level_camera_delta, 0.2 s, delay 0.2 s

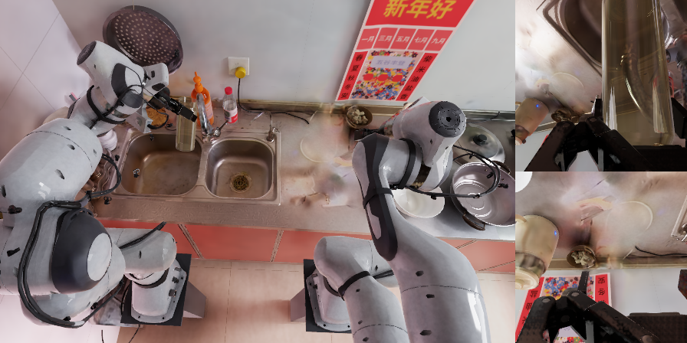R 363 707 510, 3 87 49, -100 1 4, 88. L -210 748 625, 48 85 19, -73 27 63, 65. Camera 1112, 2 87 49, 100 -2 0

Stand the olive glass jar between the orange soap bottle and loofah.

L458520522510497497459
